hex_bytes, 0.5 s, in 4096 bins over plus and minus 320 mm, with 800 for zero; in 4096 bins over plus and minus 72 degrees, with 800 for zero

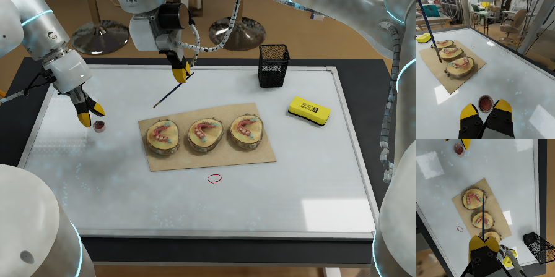R -55 632 709, 19 98 -5, 27 0 96, 3. L -287 764 692, 50 76 -41, -63 0 -78, 30. Camera 838, 0 77 64, 100 0 0

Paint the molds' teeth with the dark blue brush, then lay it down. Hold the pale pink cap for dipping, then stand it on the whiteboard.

8107DE8108007FB806FFF8077EF8087FB7FF805FFF
